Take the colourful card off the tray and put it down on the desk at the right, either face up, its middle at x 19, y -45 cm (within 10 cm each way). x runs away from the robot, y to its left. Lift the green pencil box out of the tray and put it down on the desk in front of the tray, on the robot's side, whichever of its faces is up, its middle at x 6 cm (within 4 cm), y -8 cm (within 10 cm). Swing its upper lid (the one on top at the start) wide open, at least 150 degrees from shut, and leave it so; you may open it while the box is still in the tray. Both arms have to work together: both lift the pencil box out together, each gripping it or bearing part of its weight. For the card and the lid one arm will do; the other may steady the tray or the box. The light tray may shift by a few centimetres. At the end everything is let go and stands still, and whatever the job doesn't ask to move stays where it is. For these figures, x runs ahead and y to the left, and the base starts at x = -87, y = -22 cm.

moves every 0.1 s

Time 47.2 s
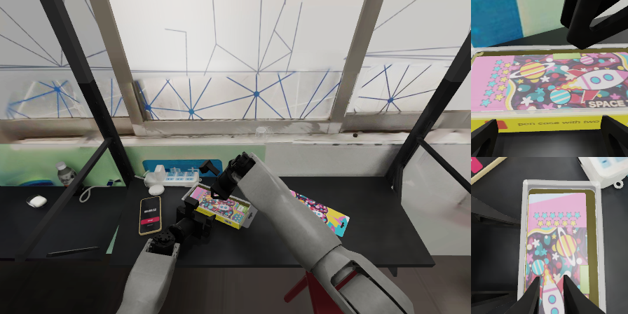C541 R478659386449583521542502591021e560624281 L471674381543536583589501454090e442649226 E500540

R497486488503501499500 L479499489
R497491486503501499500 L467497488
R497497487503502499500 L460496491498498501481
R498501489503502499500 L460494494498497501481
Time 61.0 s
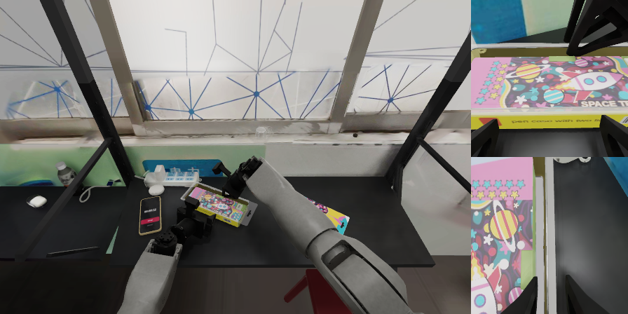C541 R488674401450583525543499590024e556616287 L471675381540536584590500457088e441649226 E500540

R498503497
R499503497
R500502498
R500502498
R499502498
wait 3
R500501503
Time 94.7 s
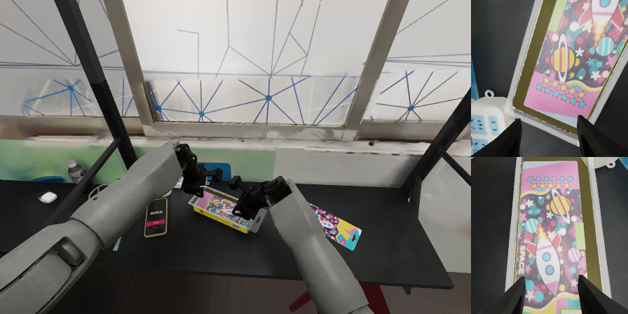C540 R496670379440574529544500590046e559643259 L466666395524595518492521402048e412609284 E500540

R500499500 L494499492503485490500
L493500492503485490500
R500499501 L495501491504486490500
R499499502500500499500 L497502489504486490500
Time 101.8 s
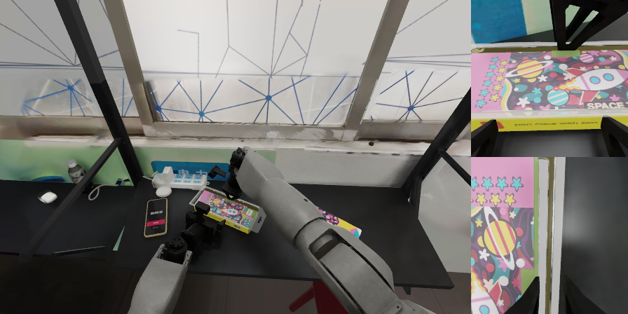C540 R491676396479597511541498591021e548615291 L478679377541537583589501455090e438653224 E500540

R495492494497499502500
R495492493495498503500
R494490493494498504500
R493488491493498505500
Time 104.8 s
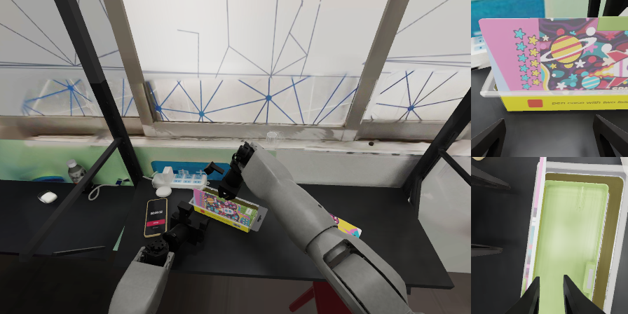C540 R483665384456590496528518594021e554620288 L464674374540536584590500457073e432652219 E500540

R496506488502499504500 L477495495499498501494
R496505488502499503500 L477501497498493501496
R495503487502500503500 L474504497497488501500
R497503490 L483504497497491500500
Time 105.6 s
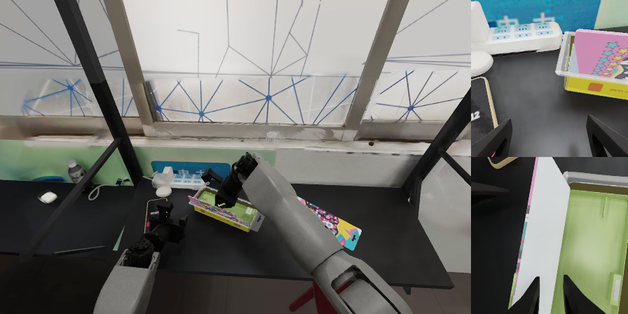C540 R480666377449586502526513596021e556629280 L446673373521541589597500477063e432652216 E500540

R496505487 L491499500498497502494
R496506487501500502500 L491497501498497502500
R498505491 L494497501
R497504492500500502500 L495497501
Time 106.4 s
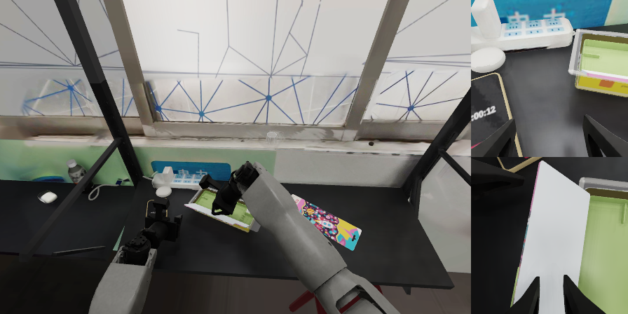C540 R477667372446584506526510596021e557634273 L442671373517545588598502480058e431652216 E500540

R498504494 L496496502
R500503497e496503495 L498499501
R500502498e496503496 L498501500
R499503497 L498501500
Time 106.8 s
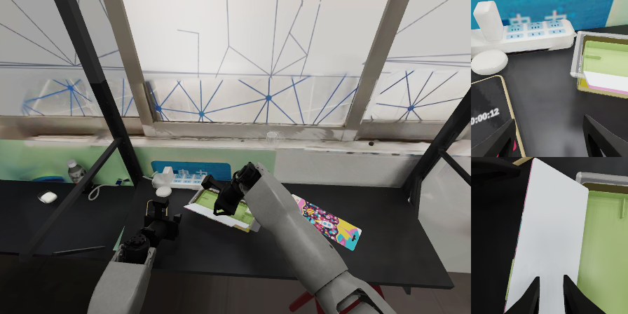C540 R479667372446584506526510596021e557635272 L442671374517545588598503480058e431652217 E500540

R496503495
R499502497
R500501499
hold
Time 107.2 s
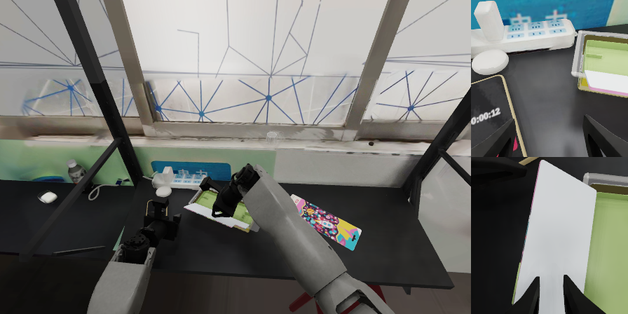C540 R478668371445584506526510596021e557635272 L442671373517545588598503480058e430652217 E500540

hold
hold
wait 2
R509498504502503501508 L491489504498501502494
R517496508504505503508 L481478507497501505494
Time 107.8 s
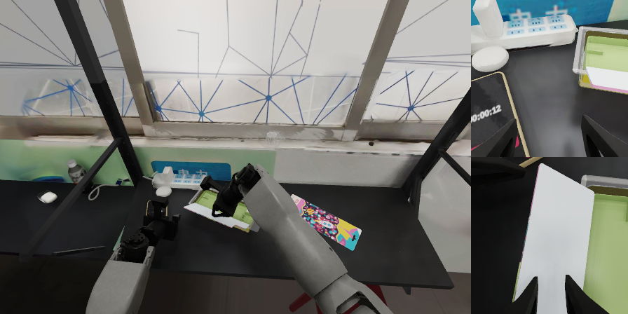C540 R478666372444582508527509596026e557636271 L440670373516549586598504479054e429651218 E500540

R518497508504504503505 L477471510498501506500
R522500507503504502509 L483470517498502506500
R524499509504506503508 L492474520496504506500
R523500508504505503510 L509480527497505506500
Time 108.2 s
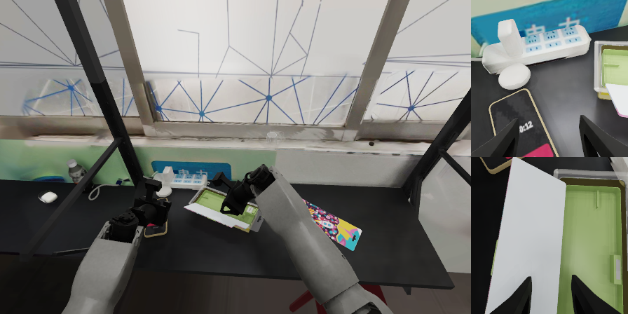C540 R487665375441579517534505594036e560639267 L434659380515554583596512475052e421648227 E500540

R520504505503504502507 L517486530498506505500
R516505503503503502500 L521492527498506504500
R513504503503503502507 L523495526498507504500
R513504503503503502507 L522495527498507505500
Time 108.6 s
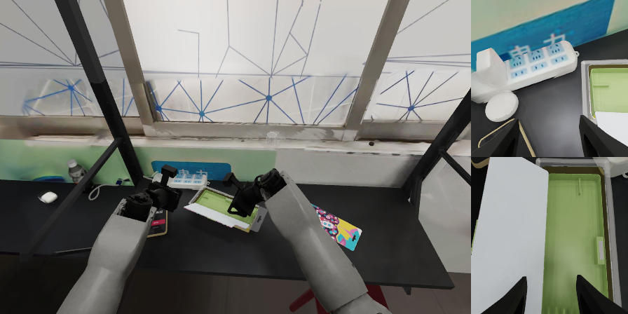C540 R493666377440577523538502592045e562641264 L444658390519558579592517466052e419644240 E500540

R511503503502502501500 L516497523498506504500
R510504502501502501500 L514494519498508505500e487484528
R509503503501502501500 L514497516496511507500
R506501502 L507499511495514510500
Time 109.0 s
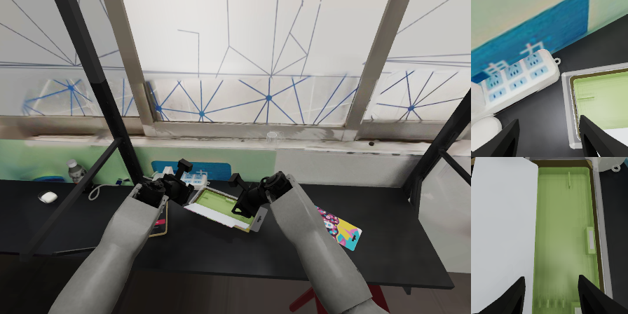C540 R496668378440576526541502591047e563642262 L453659396526565572584522451052e415637251 E500540

R502501501 L501497508496514510500
R501500502e495501498 L497497505496514510500
R501500502e495501498 L498499504495513510500
R500501501 L501499504495514510500
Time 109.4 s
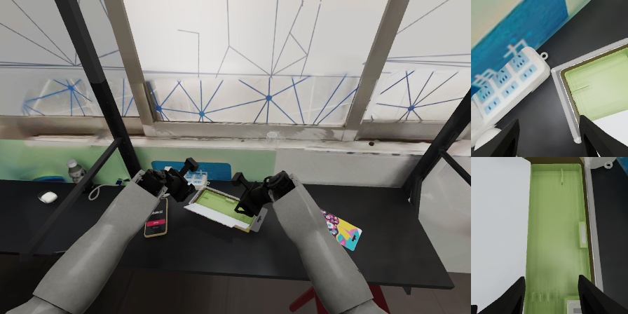C540 R499667379440576527542501591047e562642261 L455660396530574561569528433052e407628259 E500540

R497501499501500500500 L503498505496514509500
R498502500 L502497505496514509500
R499502500 L501498505496514509500
R499501501 L502498505496515509500
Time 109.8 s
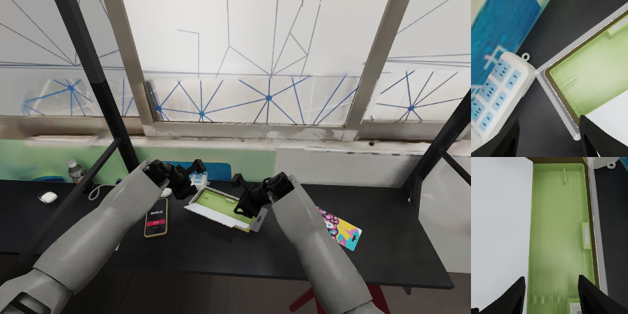C540 R498668379440575527542501591047e562643261 L457662396532582548548530418052e403619268 E500540

R500500502 L503498505496515509500
L504498505495514509500
R500500502 L504497505495514509500
R500500502 L506497505496515509500
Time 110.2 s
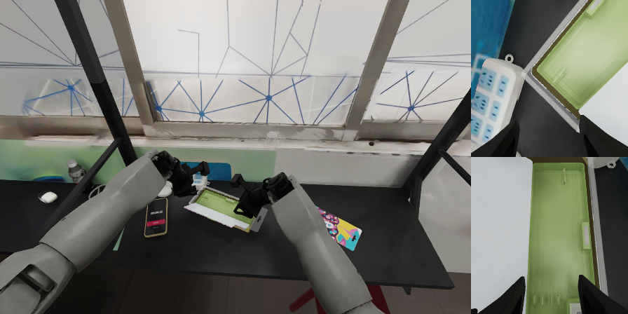C540 R498669379440575527542501591047e562643261 L458663396528590534526528407052e403612276 E500540

R500501502501500501500 L508498505496515509500
L511499504495515508500
R500501501 L512499504495515508500
R500502501 L511499504495515508500
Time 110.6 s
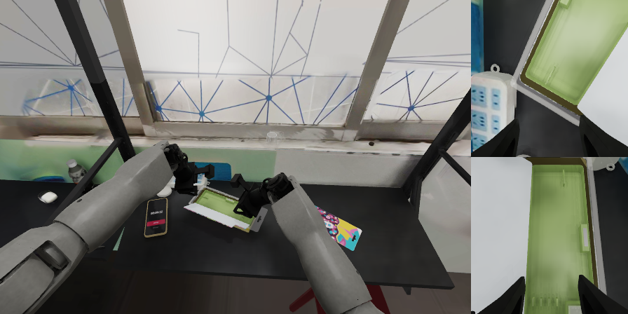C540 R498669379440575527541500591047e562643261 L460664396522595521502522402052e407606284 E500540

R501502501 L511499504495515508500
L512500504495515509500
R500500501 L513500504495516509500
R500501502500501500500 L514500503495516508500
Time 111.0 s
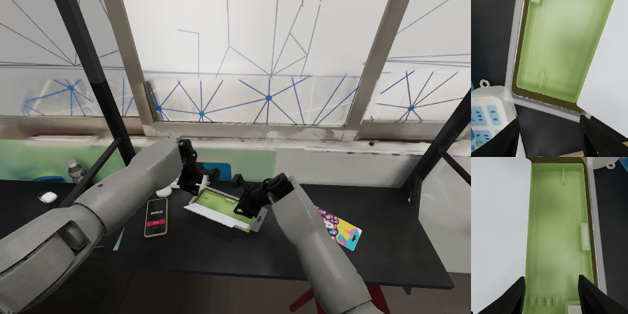C540 R498669379440575528542500591047e561643261 L462666396512599510478512403052e414601291 E500540

R500501502 L513500503495515508500
R500501501 L512502502495515508500
R501502501 L512503502495514508500
R501502501 L511504501497509504500
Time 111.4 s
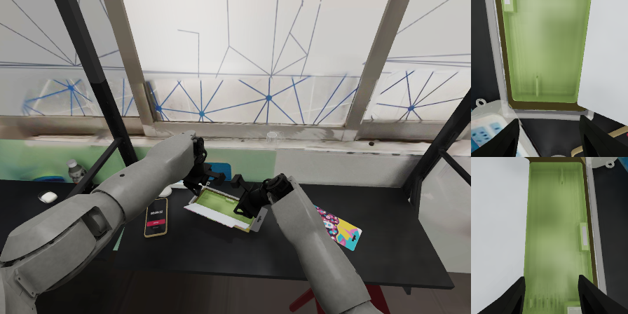C540 R498670380440575528542500591047e561643261 L464667397502600501459502409052e421598296 E500540

R501502500 L510504501499504501500
R500502500 L508507499
R500502500 L504509499
R500503500 L504509498500501501500
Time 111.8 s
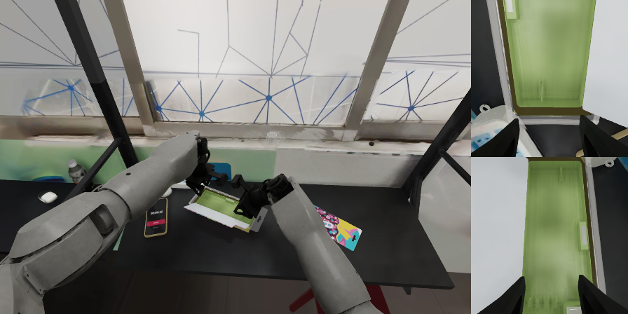C540 R498670380440575528542500591047e561643261 L465668397501600501458501409052e424598298 E500540

L505506498
L506504498
L506502499
L505502499
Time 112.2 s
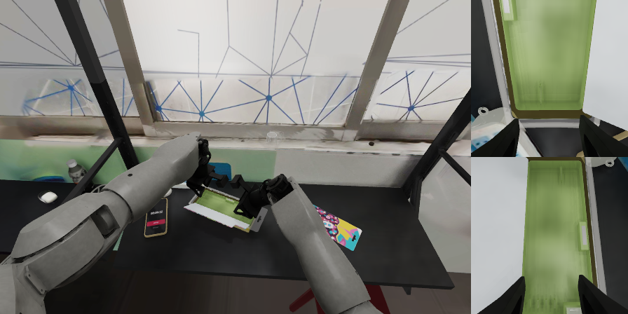C540 R498670380440575528542500591047e561643261 L466669397500600501457501410052e424598298 E500540

L504502499
L504502499
L503502499
hold
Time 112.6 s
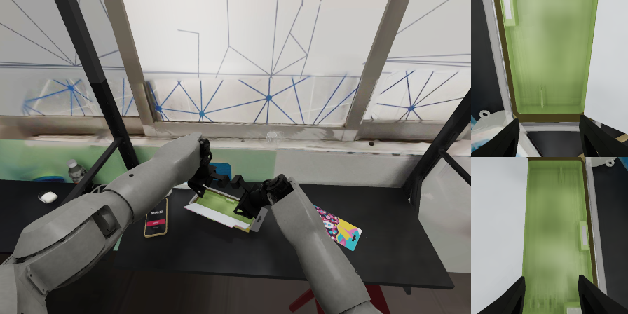C540 R498670380440575528542500591047e561643261 L467669397500600501457501410052e425599298 E500540

hold
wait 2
R502504502 L500506499
R503508503501499501500 L502512499500499500500
R503511503 L502517499
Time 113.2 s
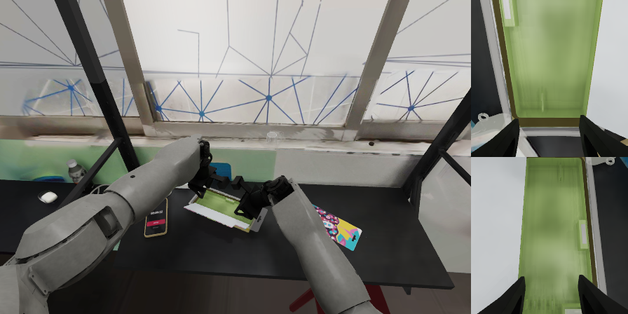C540 R499672381439574528541500591047e561643261 L467672397501600502457502410052e426599297 E500540

R503512502 L503517498
R501508501 L502510499
R500507500 L501507500
R499507500e505499502 L499507501
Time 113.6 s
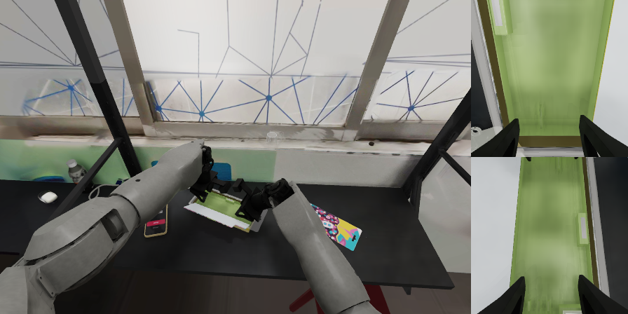C540 R499676381439574528542500591047e561643261 L468677397501600501457501410052e428601297 E500540

R499508500e506499502 L499508501
R501506500 L500506499
R504505502 L501506499
R503504502 L500506500
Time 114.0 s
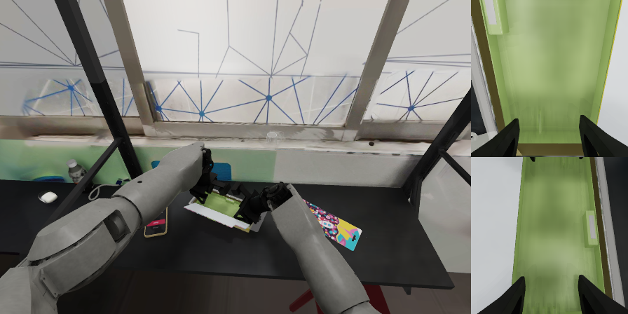C540 R498679380439574528541500591047e562643261 L468679397500600501457501410052e429602297 E500540

R502506501 L500507500
R501505501 L500507499
R501503501 L500505500
R501501501
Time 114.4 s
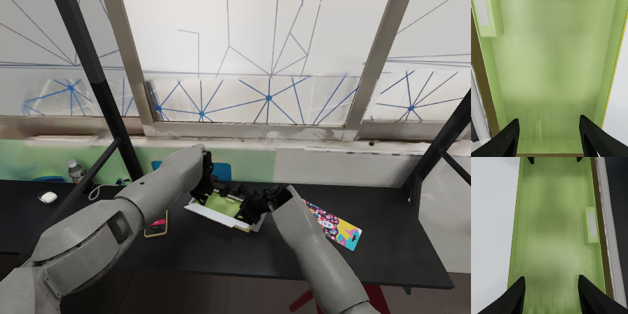C540 R498680381438574528541500591047e562643261 L468681397500600501457501410052e430603297 E500540

R502501501
R502501501
hold
hold
R501501501500500499526 L500499500500499500521
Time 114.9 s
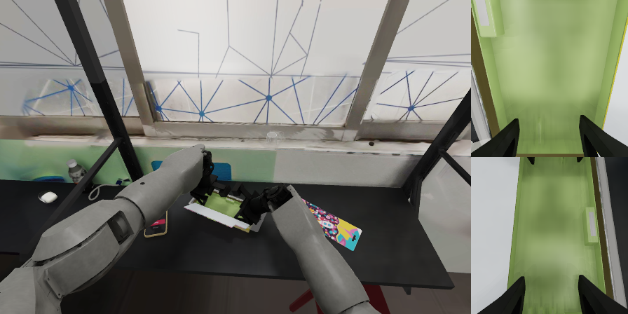C540 R499680381439574528541499591052e562643261 L468681397500600501457501410057e430603297 E500540

R500501501500500499526 L500500500500499500521
R500501498499499500515 L500500500500500500512
R500501499499500500513 L500500500500500500510
R500501499499500500513 L500500500500500500510
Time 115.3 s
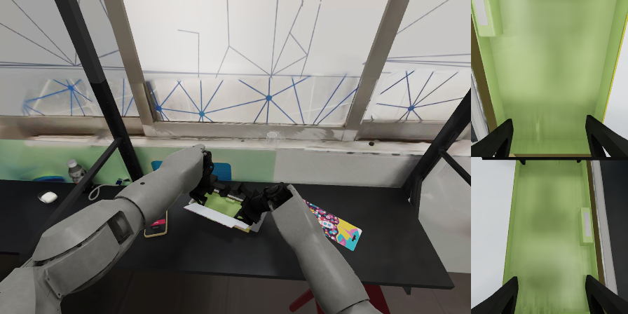C540 R499680382439574529541499591059e562642261 L468681397500600501458501409063e430603297 E500540

R500501499499500500513 L500500500500500500510
R500501499499500500513 L500500500500500500510
R500501499499500500513 L500500500500500500510
R500501499500500500513 L500500500500500500510
R500500499500500500513 L500500500500500500510
R500491499500500500513 L500491500500500500510
R500482499500500500513 L500481500500500500510
R500473501501500500513 L501474501500500499510
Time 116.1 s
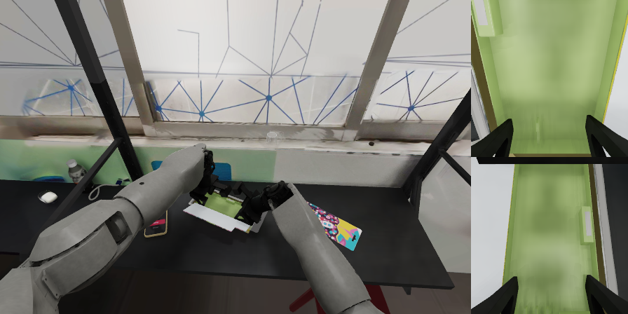C540 R499678380440575527542501591059e563642261 L468679395499600500457499410063e428602297 E500540

R499466504502500501513 L500467503501500499510
R499462504502500501513 L500461504501500499510
R500458504502500500513 L500458504501500498510
R500456505502500500513 L501456504501500498510
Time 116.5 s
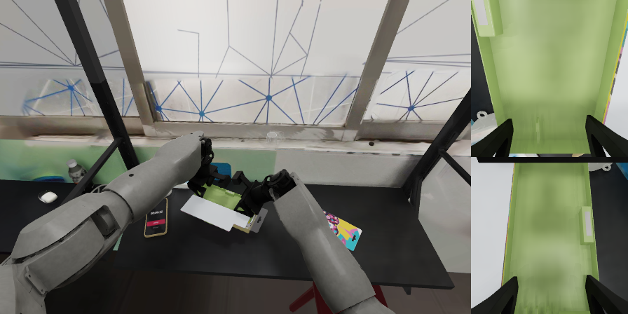C540 R499664380440575526542502591059e564641263 L468666395499600499457499410063e424598298 E500540

R500456505502500500513 L501456504501500499510
R500456505503500501513 L501456504501500499510
R501457504503500500513 L501457503502500499510
R501472503502500500513 L501472502501500498510
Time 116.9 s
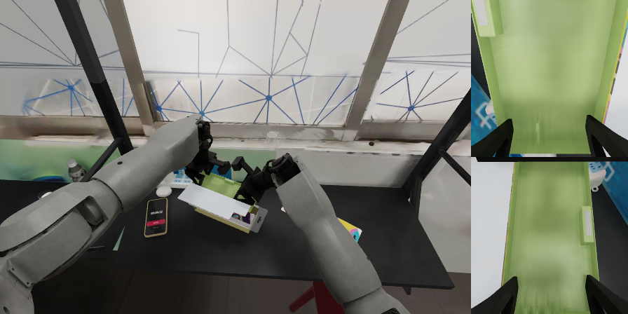C540 R499650380439575527542501591059e567639267 L468651396499600500457500410063e420593299 E500540

R500486504502500500513 L501487502501500498510e494490502
R500496503501500501513 L500497501500500499510e497493502
R499498501501500501513 L500499500500500500510
R499497501501500500513 L500497500500500500510
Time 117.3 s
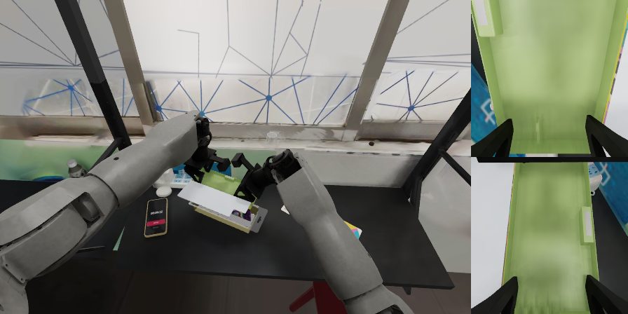C540 R499648381439575527541500591060e567639268 L468649396500600501457501410063e418591299 E500540

R500497502502500500513 L500498500500500500510
R500497502501500501513 L500498500500500500510
R499498501501499500513 L501498500500500500510
R500499501501500500513 L501499500500500500510
R500499501501500500513 L501499500500500499510
R500500500500500500513 L501499500500500500510
R500500500500500500513 L501500499500500500510
R500500500500500500513 L501500500500500500510
R495500486500500500513 L496500486500500500510
R491500472500500500513 L490501472500500500510
R492502475499500500513 L490502475499500499510
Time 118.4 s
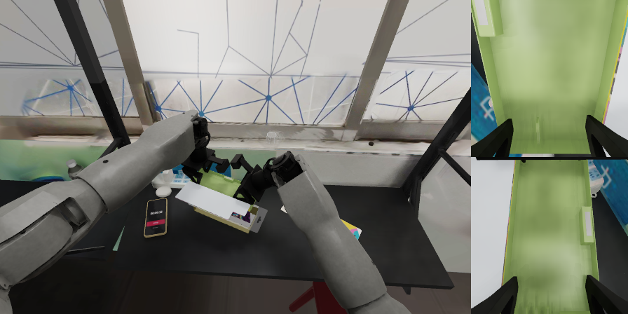C540 R498646376439574529541499591060e568641264 L466647391500600502457502410063e412590296 E500540

R490506473499500500513 L488507473498499500510
R491504469499500500513e489514474 L488505469499500501510e469495483
R492502476500500500513e485512478 L492503476500500500510e474491488
R489507479500500501513 L488506481500500500510
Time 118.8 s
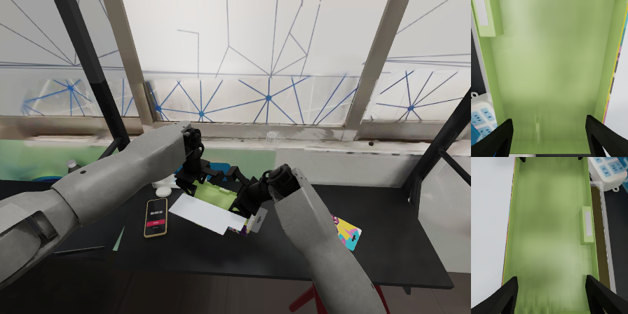C540 R494648366439575527541500591060e565645256 L463649381501600501457501410063e403590290 E500540

R490509480500500501513 L488510481500500501510
R494519484500500500513 L493521483500500501510
R496531488499500500513e485509477 L494533489499500501510
R497535491499500500513e483508478 L495536492499500501510
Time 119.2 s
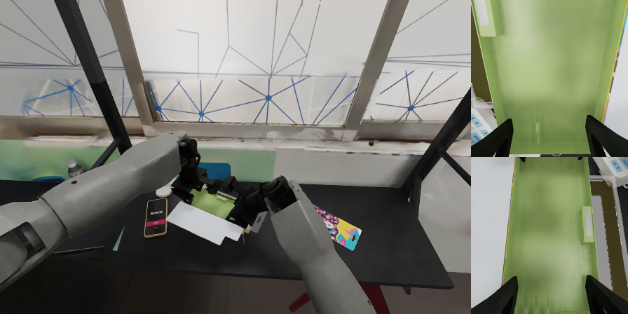C540 R493655361439574528541499591060e562648249 L461656376501600502457502410063e399592287 E500540

R494533489498500501513 L494533491499500501510e498507494
R492523485499500500513 L491525486500499501510e490503491
R490514480500500500513 L489516482500499500510
R491515480500500499512 L489515480500500500510
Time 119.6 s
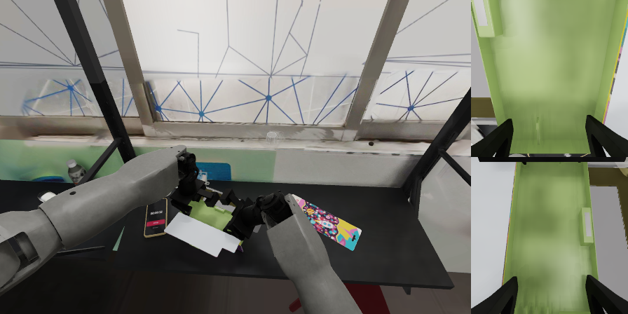C540 R490662356439574529542499591060e559651242 L459664371501600502457502410063e396593283 E500540

R489519477499500500512 L487519477499499500510
R491523479499500500512e490506476 L489522480499499501510
R492523482499500500512 L490522483499500501510
R494523488499500500512 L492524489499499501510
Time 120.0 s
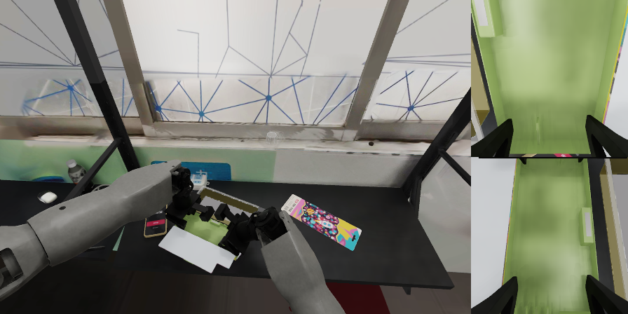C540 R487670349439574528541500591060e556653234 L456672364500600501457501410063e392595279 E500540

R498520495500500500512 L495521495500499501510
R499516498500500500512 L497517498500500501510
R500513499500500500512 L498514499500500501510
R500512499500500500512 L499513500500500500510
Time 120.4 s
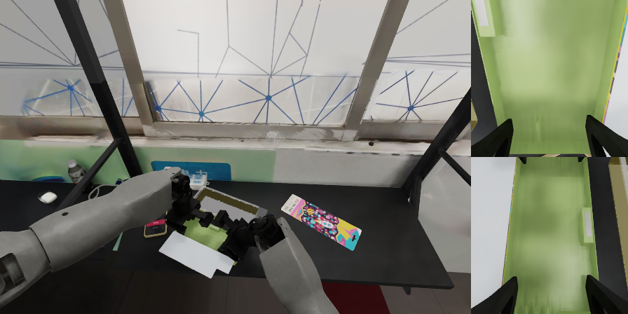C540 R486675348439574528541499591060e555653232 L455677363501600501457501410063e392597278 E500540

R500511499500500499512 L499512500500500501510
R500510499499500499512 L498512499500499501510
R500509499499500500512 L499511500500500501510
R500509500500500500512 L498511500500500501510
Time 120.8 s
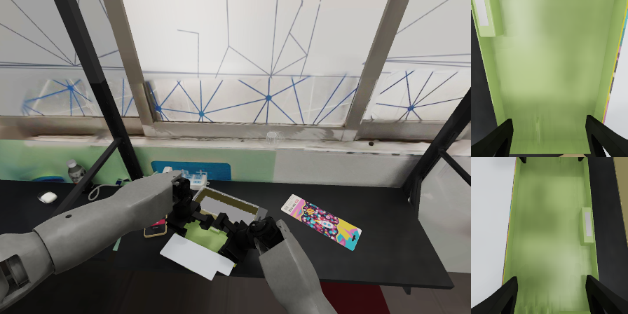C540 R486679348439574527541500591060e555653231 L455680363501600500457501410063e393599277 E500540

R500509499500500500512 L499511500500500501510
R500507499500500500512e506501500 L498508499500500501510
R499504498499500500512e506501501 L498506499500500501510
R500502499499500500512 L498504499500500501510
